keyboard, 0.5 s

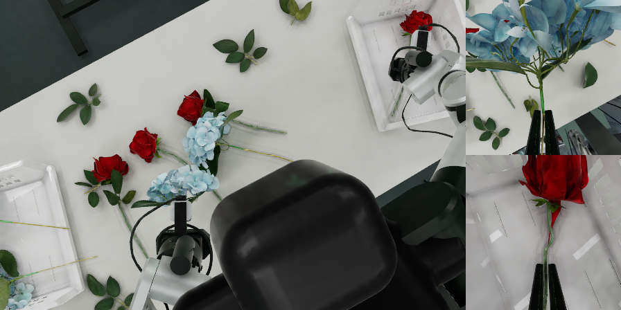R 485 1142 428, 13 90 41, 99 -8 -14, 5. L -107 994 -25, -1 94 33, 100 0 3, 4. Camera 1175, 0 99 16, 100 0 0

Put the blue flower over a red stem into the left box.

R> w1 x5 L> r2 w1 x4
